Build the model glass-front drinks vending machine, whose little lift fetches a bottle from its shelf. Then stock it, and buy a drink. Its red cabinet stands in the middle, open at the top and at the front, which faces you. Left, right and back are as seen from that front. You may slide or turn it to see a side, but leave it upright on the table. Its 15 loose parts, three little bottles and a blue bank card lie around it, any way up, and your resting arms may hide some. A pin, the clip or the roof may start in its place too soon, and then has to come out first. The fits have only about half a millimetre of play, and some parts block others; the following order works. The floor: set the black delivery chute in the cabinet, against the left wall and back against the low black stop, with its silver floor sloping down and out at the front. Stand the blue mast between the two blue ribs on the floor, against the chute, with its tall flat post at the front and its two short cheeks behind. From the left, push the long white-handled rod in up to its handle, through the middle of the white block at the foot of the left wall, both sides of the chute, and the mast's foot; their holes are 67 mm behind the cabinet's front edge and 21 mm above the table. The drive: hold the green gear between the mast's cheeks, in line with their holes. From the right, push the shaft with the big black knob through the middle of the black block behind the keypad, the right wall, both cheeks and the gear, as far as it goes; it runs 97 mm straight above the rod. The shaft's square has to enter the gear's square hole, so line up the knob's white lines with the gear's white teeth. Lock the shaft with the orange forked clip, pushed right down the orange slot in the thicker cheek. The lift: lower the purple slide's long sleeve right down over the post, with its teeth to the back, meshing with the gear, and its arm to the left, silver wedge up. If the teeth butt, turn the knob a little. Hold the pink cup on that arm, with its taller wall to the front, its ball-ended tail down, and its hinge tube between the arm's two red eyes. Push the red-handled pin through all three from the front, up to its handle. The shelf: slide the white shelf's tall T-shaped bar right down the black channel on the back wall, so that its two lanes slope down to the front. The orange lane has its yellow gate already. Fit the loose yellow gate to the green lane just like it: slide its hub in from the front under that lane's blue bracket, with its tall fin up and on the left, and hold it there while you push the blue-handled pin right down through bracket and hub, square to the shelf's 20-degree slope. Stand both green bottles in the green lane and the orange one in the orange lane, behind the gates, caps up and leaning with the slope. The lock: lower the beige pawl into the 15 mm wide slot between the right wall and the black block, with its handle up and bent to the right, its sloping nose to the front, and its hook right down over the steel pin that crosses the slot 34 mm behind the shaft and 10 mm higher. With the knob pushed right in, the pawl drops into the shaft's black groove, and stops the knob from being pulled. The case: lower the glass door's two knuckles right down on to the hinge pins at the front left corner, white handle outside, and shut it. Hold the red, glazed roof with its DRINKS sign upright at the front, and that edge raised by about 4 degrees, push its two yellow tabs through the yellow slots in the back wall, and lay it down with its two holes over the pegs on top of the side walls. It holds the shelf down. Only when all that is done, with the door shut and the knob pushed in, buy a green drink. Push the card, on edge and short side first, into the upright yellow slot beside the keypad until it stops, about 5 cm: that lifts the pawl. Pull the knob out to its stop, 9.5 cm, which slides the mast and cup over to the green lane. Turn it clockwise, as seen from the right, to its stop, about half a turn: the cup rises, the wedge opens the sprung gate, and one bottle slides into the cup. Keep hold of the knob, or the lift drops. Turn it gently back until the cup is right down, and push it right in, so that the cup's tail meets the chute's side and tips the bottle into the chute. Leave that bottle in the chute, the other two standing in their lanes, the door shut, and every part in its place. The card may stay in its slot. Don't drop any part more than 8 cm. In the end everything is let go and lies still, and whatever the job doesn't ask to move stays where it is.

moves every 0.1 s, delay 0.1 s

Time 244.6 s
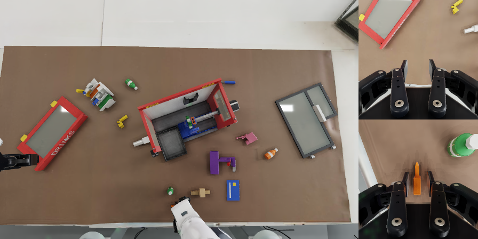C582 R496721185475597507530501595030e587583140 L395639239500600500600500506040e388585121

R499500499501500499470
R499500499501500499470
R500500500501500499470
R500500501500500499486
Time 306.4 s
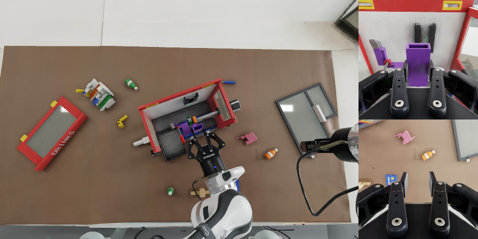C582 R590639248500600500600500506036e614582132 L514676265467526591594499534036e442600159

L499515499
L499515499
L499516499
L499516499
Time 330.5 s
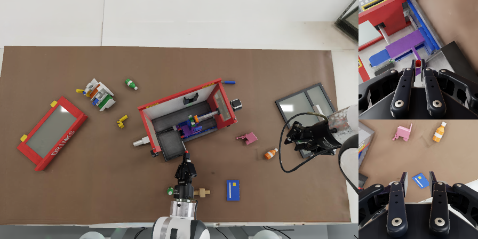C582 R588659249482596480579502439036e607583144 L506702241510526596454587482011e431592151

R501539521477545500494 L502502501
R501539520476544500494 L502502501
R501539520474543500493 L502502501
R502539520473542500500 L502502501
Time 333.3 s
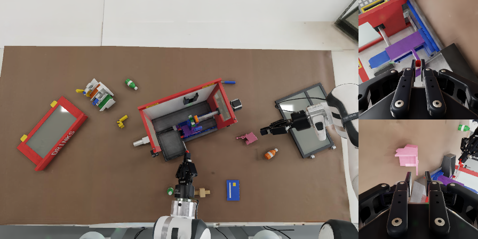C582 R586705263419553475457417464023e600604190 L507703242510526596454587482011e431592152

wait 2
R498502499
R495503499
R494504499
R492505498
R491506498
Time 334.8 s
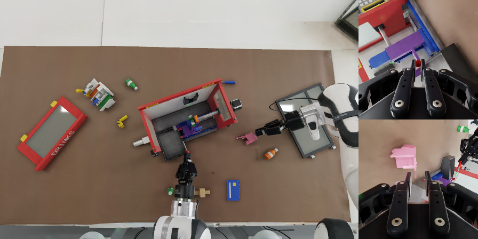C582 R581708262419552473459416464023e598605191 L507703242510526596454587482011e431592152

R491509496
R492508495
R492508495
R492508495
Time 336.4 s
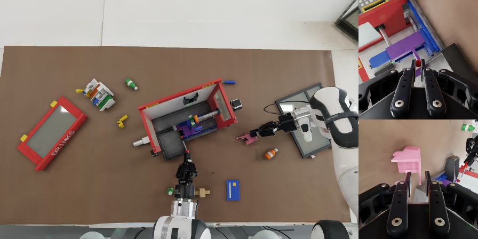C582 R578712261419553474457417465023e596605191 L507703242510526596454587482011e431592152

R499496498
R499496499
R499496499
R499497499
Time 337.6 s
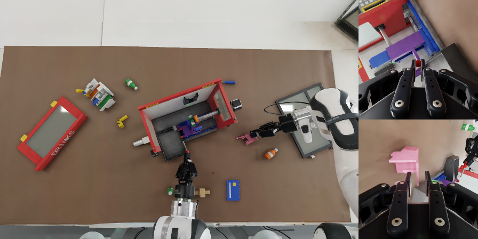C582 R577711261419553475457417464023e596604189 L507703242510526596454587482011e431592152

hold
hold
hold
R501501499500500499477
R501501499500500499477
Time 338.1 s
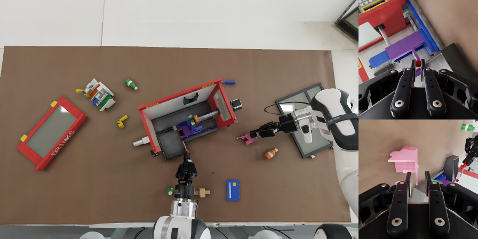C582 R577711261419553475457417464023e596604189 L507703242510526596454587482011e431592152

R501501499500500500477
R500500499500499500493
hold
hold
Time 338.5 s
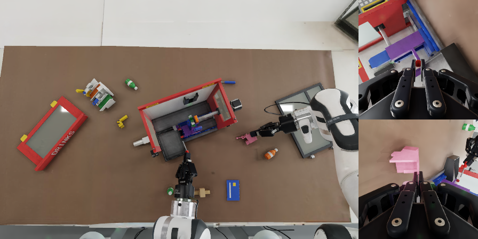C582 R577711261419553475457417464003e596603189 L507703242510526596454587482011e431592152

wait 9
R501486499
R501472498
R494459484504496498497
R487449469508493497497
R478444451512490495497
R471445438516489494497
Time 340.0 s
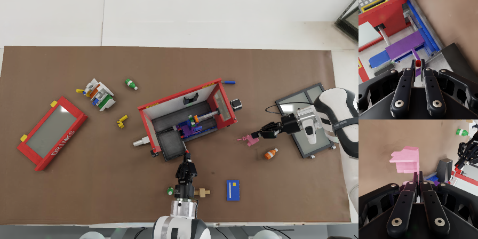C582 R575702258421555472459420457003e597598181 L507703242510526596454587482011e431592152

R465446431520487494497
R461447428523486494497
R455448432526483494497
R451450437529481493497
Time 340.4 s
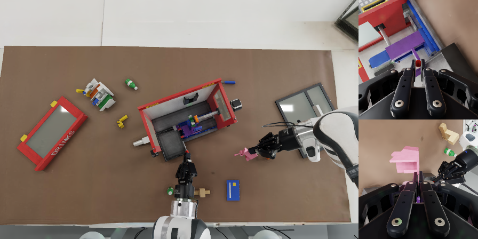C582 R563685238432568472464436432003e604585152 L507703242510526596454587482011e431592152

R445452447532479491497
R442455455534478490497
R437465477536476489497
R434474497537474488497
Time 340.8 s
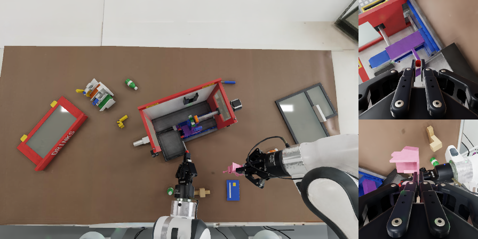C582 R547672226444580480479463410003e613582129 L507703242510526596454587482011e431592152

R435487520536474488497
R436496536534474489497
R447502545527478491497
R456506549521482492497
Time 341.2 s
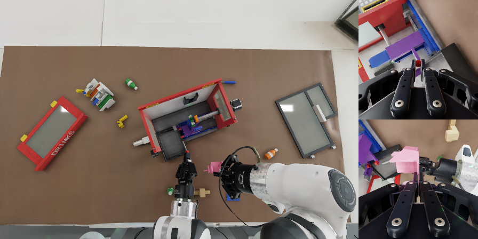C582 R527666227456590500503502400003e613583124 L507703242510526596454587482011e431592152

R467508548515487493497
R473509546512490495497
R477508541509492496497
R480506537508494497497
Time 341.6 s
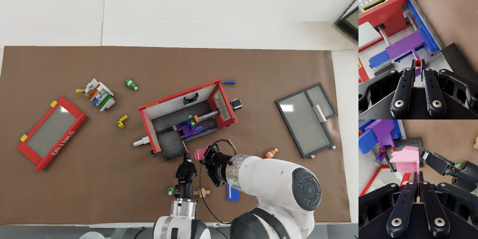C582 R516668238461592511520519404003e605582133 L507703242510526596454587482011e431592152

R482505533507495497497
R483504530507496497497
R484504528506496497497
R485504527506496498497
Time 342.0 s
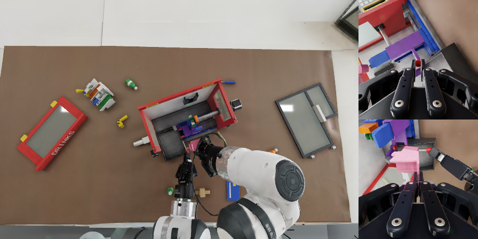C582 R513670244463592514525525406003e601582138 L507703242510526596454587482011e431592152

R486504526505497498497
R487505525505497498497
R488505523504497498497
R488505522504498498497
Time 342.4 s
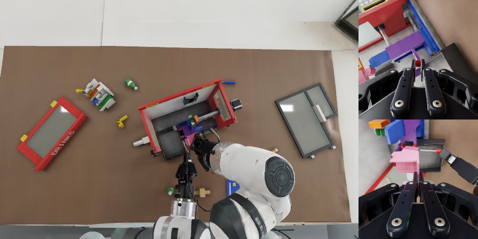C582 R510670248464591517529529409003e598582141 L507703242510526596454587482011e431592152

R489507522503498498497
R490508521503499499497
R491510519
R492511518502499499497
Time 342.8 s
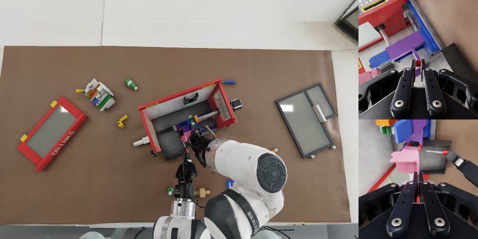C582 R508672251464591519532531410003e595582144 L507703242510526596454587482011e431592152

R493512516
R494512515
R494512514
R494512514
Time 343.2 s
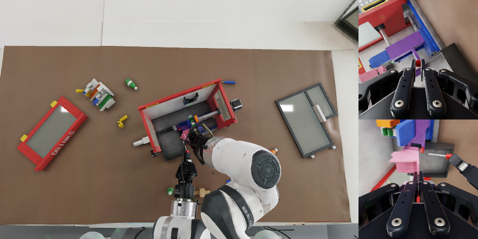C582 R507675253465592520533532411003e594583146 L507703242510526596454587482011e431592152

R494514514
R494516514
R493521514
R493526514
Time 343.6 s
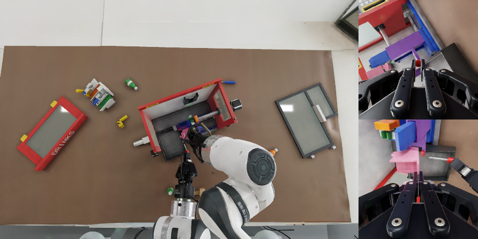C582 R507678254466592520534532411003e592583148 L507703242510526596454587482011e431592152

R492530514
R492533514
R493525512
R495516509
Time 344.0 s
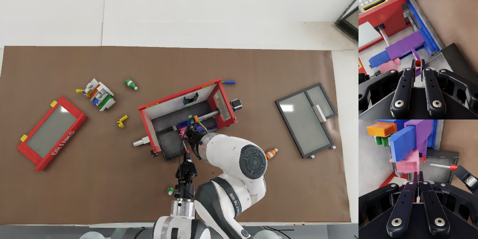C582 R506686256466592520534532412003e589584151 L507703242510526596454587482011e431592152

R496507507
R496502506
R496501506500502503497
R496501506500502502497
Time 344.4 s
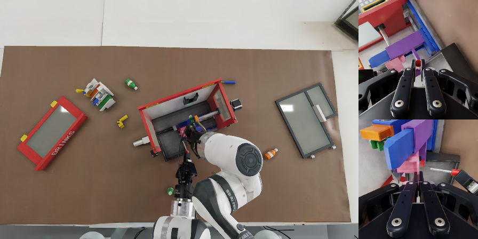C582 R505688257466592520534532412003e588585153 L507703242510526596454587482011e431592152

R497501506
R497502505
R497502505
R497502505
R497502505
R497502505
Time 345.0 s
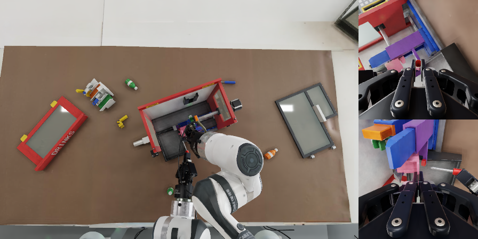C582 R505688257466592521533532411003e587585153 L507703242510526596454587482011e431592152

R497502504
R498501503
R498501502
R499500501
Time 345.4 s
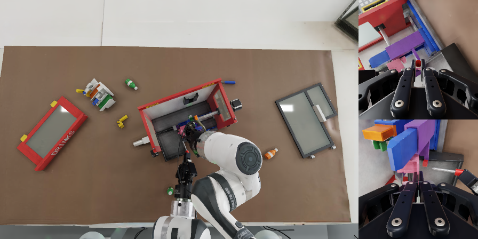C582 R505689258465592521533532411003e587585154 L507703242510526596454587482011e431592152

hold
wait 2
R500501499499501501497
R500504497498501501497
R500506497
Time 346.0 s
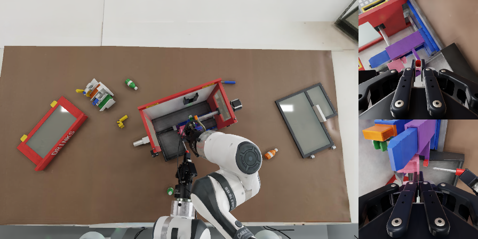C582 R504689258465591520532532411003e587586154 L507703242510526596454587482011e431592152

R501506497
R501506497
R501505498
R501504498
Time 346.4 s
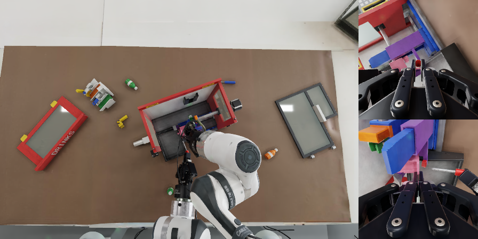C582 R504690258465592520531531410003e586586155 L507703242510526596454587482011e431592152

R501502498
R501502498
R501501498
R501501498
R501501498
R501501498
R501501498
R501501498
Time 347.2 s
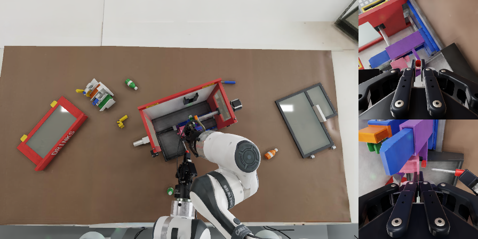C582 R504691258465592519531531410003e586586155 L507703242510526596454587482011e431592152

R502501498
R502501498
R502501499
R502501499
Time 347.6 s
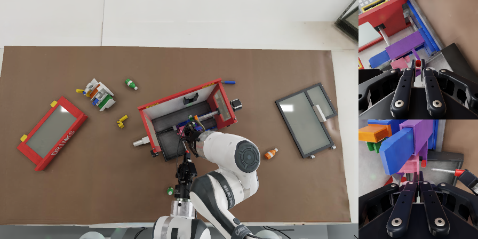C582 R504691258465591519531531410003e586586155 L507703242510526596454587482011e431592152

R502501499
R502501499
R502501499
R502500499
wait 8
R501499499
R501500499
hold
hold
hold
hold
R501502500
R500505500
R500508500
R500510500
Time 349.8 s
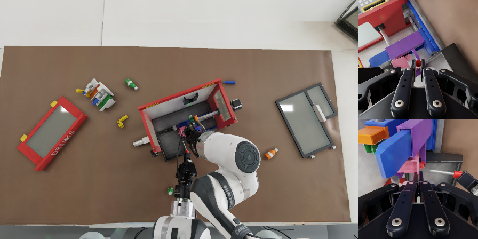C582 R505692258465591519531531410003e586586155 L507703242510526596454587482011e431592152

R499508500
R498507501
R498505501
R497505501
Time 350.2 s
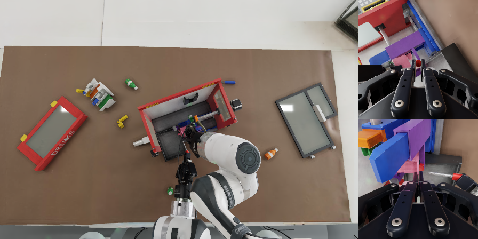C582 R505693257464591520531532410003e586586155 L507703242510526596454587482011e431592152

R497505501
R497505501
R497505501
R497505501
R498505501
R498504501
R498502501
hold
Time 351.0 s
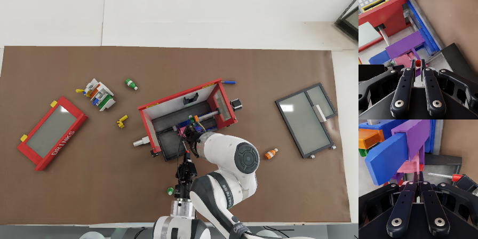C582 R505694257465591520531532410003e586586155 L507703242510526596454587482011e431592152

hold
hold
hold
hold
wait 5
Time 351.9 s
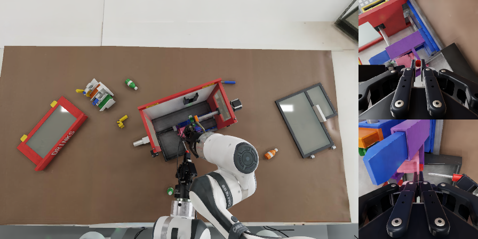C582 R504694257465591520532531410003e585586155 L507703242510526596454587482011e431592152

hold
hold
hold
hold
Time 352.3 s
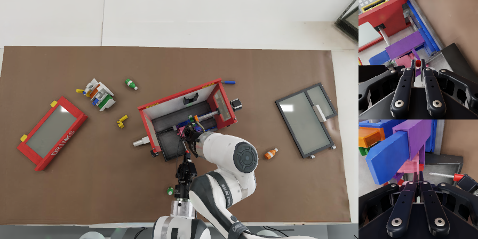C582 R504694258465591520532532410003e585586156 L507703242510526596454587482011e431592152

hold
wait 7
R501500500499501500497
R501499500
hold
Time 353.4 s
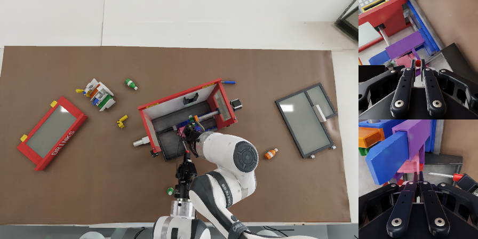C582 R504694257465592519532531410003e585586156 L507703242510526596454587482011e431592152

hold
hold
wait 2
L501501503499501500490
L502502505498502500490
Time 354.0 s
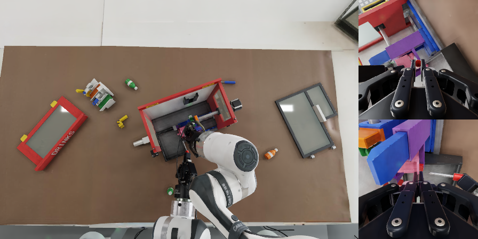C582 R504694258465592519531531410003e585586156 L507703242510526596454587482011e431592152

L502502506498502499490
L503502506498502499490
L503502506
L503502505
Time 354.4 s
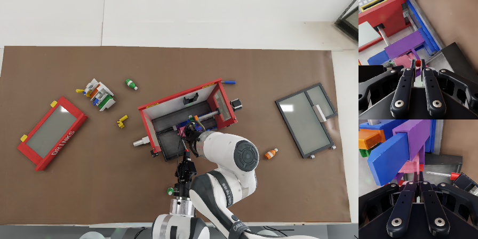C582 R505694258465592519531530410003e585586156 L506703243511526596454587482011e431592152

L503502504
L504502503
L504502502
L504502502
L504502502
L504502502
L504502502
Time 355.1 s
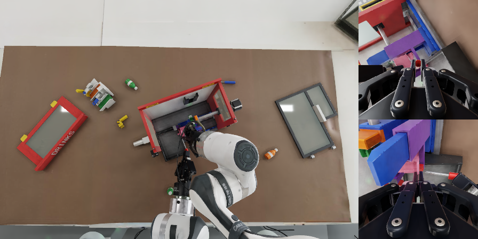C582 R505694258465592519531530410003e585586156 L506703243511526596454587482011e431592153

L503501502
L503500503
L502500503
L502499502
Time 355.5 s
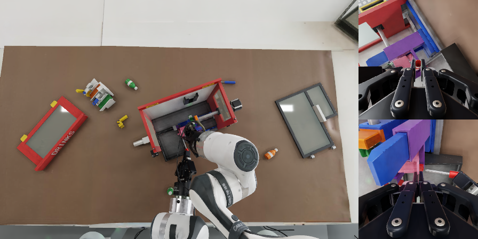C582 R505694258465592519531530410003e585586156 L506703244512527595454587481011e430592153

L502500502
L502500501
L502500501
L502500501
L502500501
L502500501
L502500501
L502500501
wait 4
L499501503
L498501506
L498501507
L498501508
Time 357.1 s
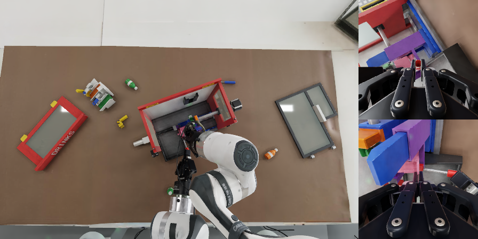C582 R504694258465592519531530410003e585586156 L507703245512527595454587481011e430592153

L498502509
L497501509
L497501511
L497501512
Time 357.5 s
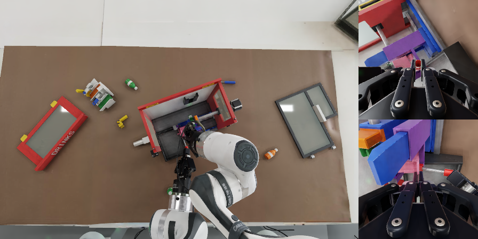C582 R504694258465592519531530410003e585586156 L506703246513528595454587481011e430592153

L497500513
L497500513
L497501514
L497502513
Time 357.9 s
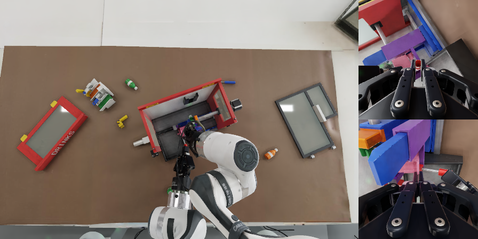C582 R504694258465592519531530410003e585586156 L505703249513528595454587481011e430592154

L497502513
L497502514
L497502513
L497502514
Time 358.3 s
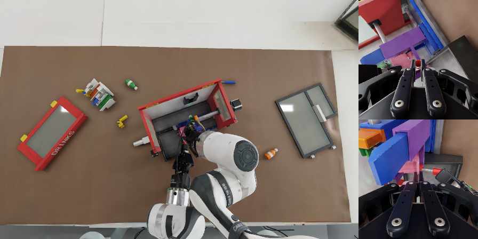C582 R504694258465592519531530410003e585586156 L504703251513528595454587481011e429592155

L497502515
L497502514
L497502515
L497502515
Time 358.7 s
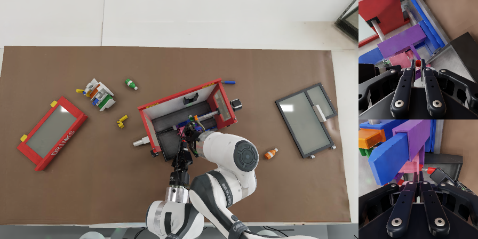C582 R504694258465592519531530410003e585586156 L503703253513528595454587481011e429592155

L497502515
L497502515
L497502515
L497502514
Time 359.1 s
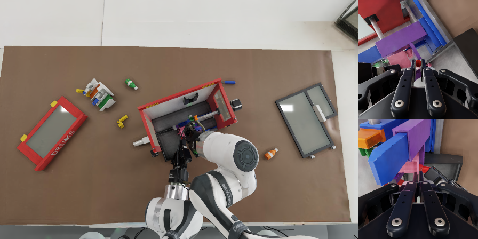C582 R504694258465592519531530410003e585586156 L503703255513528595454586481011e429593156

L496502516
L495502519
L494502520
R499501498 L493502520
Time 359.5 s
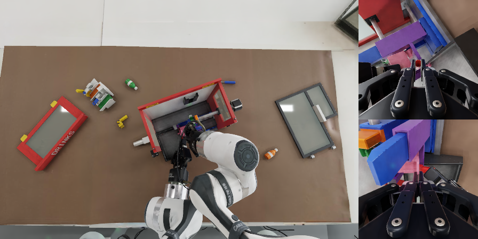C582 R505694258465592519531531410003e585586156 L503703255514528595454587481011e429593156

R499501498 L493503519
R498501497 L493503519
R498501497 L493503519
R498501497 L493503519
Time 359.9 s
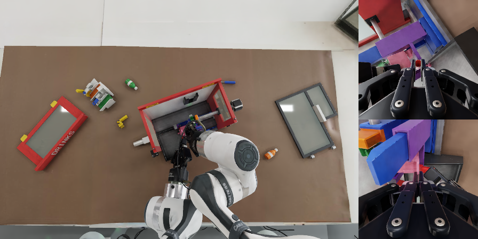C582 R505694258465592519530531410003e585586156 L503703256515528595453587481011e429593156

R498501497 L493503519501497500490
R498501497 L493503519501497500490
R498501497 L493503518501497500490
R498501497 L493503518501497500490
R498501497 L493503518501497500490
R498501497 L493503518501497500490
R498501497 L497501509500499500490
R498501497 L501500500500500500490
R498501497 L501500500500500500518
R498501497 L501500500500500500518
R498501498 L501500500500500500518
L501500500500500500509
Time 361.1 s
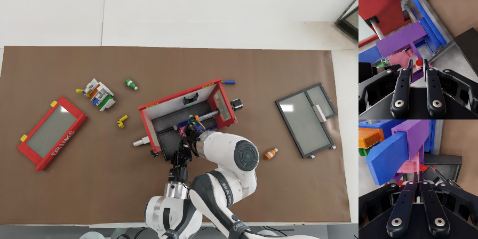C582 R505694258465592519531530410003e585586156 L503703256515529595453586481025e429593156

hold
hold
hold
hold
hold
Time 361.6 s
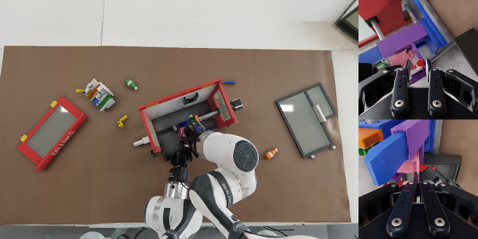C582 R505694257465592519531530410003e585586156 L503703256515529595453587481029e429593156

hold
hold
hold
hold
